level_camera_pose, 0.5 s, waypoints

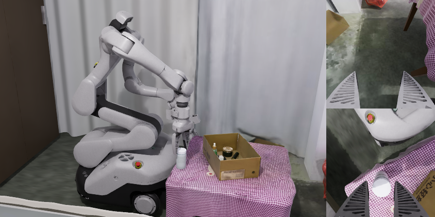R 89 777 1521, -1 100 1, 72 0 69, 71. L 245 1021 2076, 49 86 -11, -25 2 -97, 119. Base. Camera 878, 0 34 94, 100 0 0
R522694630499600501572500569071 L561755769549586489475502403119 B500500500

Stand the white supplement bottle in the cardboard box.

R523696630500600501572500569072
